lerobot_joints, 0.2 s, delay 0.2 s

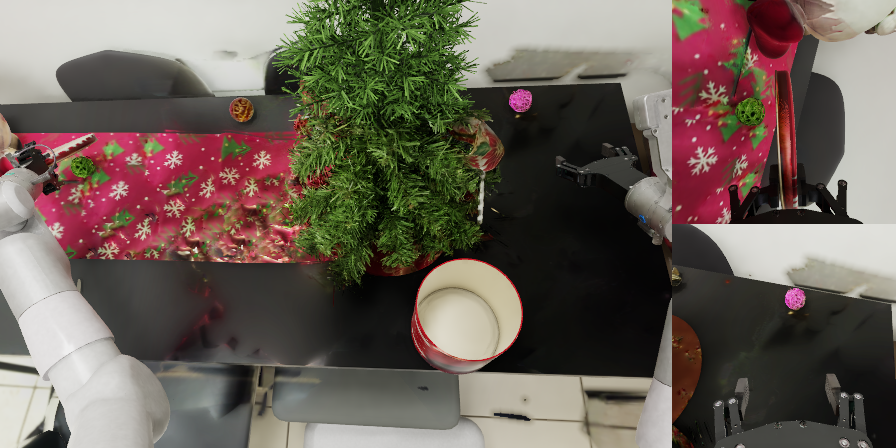R joints 14 19 12 -97 -8 53 42, 569 -321 174, 80 22 -56, 27 -96 1, 71. L joints -41 26 -29 -53 -90 11 50, 597 638 166, 69 35 -63, 56 28 78, 15. Camera 156 -2 856, 40 11 -91, 3 -99 -11
{"right_j1.pos": 14.2, "right_j2.pos": 18.8, "right_j3.pos": 12.3, "right_j4.pos": -97.1, "right_j5.pos": -7.8, "right_j6.pos": 53.0, "right_j7.pos": 42.3, "right_grip.pos": 100, "left_j1.pos": -41.4, "left_j2.pos": 26.2, "left_j3.pos": -28.7, "left_j4.pos": -52.8, "left_j5.pos": -90.5, "left_j6.pos": 11.4, "left_j7.pos": 50.0, "left_grip.pos": 21}

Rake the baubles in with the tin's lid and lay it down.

{"right_j1.pos": 14.2, "right_j2.pos": 18.8, "right_j3.pos": 12.3, "right_j4.pos": -97.1, "right_j5.pos": -7.8, "right_j6.pos": 53.0, "right_j7.pos": 42.3, "right_grip.pos": 100, "left_j1.pos": -47.8, "left_j2.pos": 29.8, "left_j3.pos": -25.8, "left_j4.pos": -34.6, "left_j5.pos": -88.9, "left_j6.pos": 13.3, "left_j7.pos": 38.9, "left_grip.pos": 0}
